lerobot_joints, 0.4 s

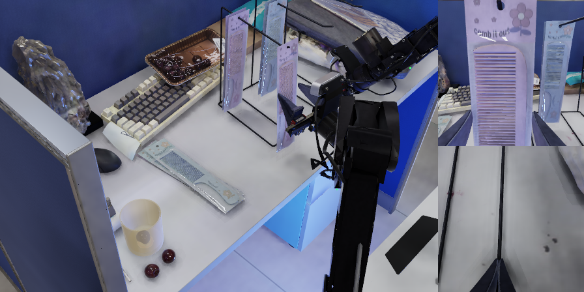R joints 4 103 49 5 -4 13, 420 -257 12, 61 10 -78, -5 -98 -17, 4. L joints -56 117 49 86 -51 18, 371 0 182, 99 -6 15, -5 -100 -3, 60. Camera -135 694 843, 52 -49 -70, -69 -73 0
{"right_j1.pos": 3.7, "right_j2.pos": 102.7, "right_j3.pos": 48.6, "right_j4.pos": 5.3, "right_j5.pos": -3.8, "right_j6.pos": 12.6, "right_grip.pos": 5, "left_j1.pos": -56.1, "left_j2.pos": 117.2, "left_j3.pos": 49.3, "left_j4.pos": 86.4, "left_j5.pos": -51.1, "left_j6.pos": 17.8, "left_grip.pos": 69}

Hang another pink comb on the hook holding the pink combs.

{"right_j1.pos": 3.7, "right_j2.pos": 102.7, "right_j3.pos": 48.6, "right_j4.pos": 5.3, "right_j5.pos": -3.8, "right_j6.pos": 12.6, "right_grip.pos": 0, "left_j1.pos": -53.7, "left_j2.pos": 121.5, "left_j3.pos": 52.9, "left_j4.pos": 88.4, "left_j5.pos": -48.6, "left_j6.pos": 17.9, "left_grip.pos": 53}
